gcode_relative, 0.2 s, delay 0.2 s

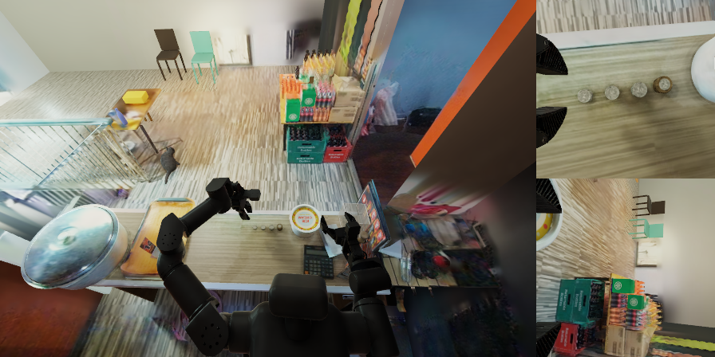R 478 -222 219, 96 14 -25, 15 -99 1, 105. L 524 201 132, -5 -26 -96, -99 17 0, 34. Camera -42 60 1149, 62 3 -78, 1 -100 -3

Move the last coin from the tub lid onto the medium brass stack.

M2
